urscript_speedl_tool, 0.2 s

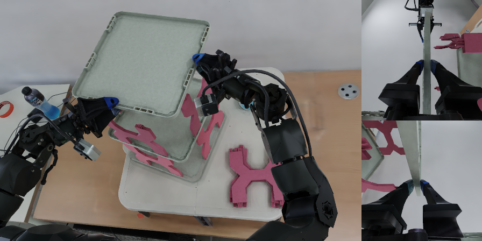R -100 566 464, -74 -2 67, 1 -100 -2, 13. L -279 562 374, 92 3 39, -3 100 0, 13. Camera 993, -20 86 48, 97 23 0

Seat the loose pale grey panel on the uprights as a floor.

speedl(in_tool([0.005, 0.000, 0.007, 0.03, 0.00, 0.03]), a=5) # right
rq_move(255) # right
speedl(in_tool([-0.002, 0.000, 0.000, 0.00, 0.00, 0.00]), a=5) # left
rq_move(255) # left
